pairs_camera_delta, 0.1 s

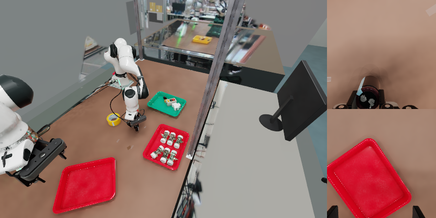R -412 228 532, 1 72 70, -35 66 -67, 89. L -224 142 1149, -2 70 71, -82 39 -41, 30. Camera 968, 2 -71 -70

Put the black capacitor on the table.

L: position x=-2 y=+3 z=+0 rotation rx=-0.7 ry=+0.1 rz=-0.1 grip=-30
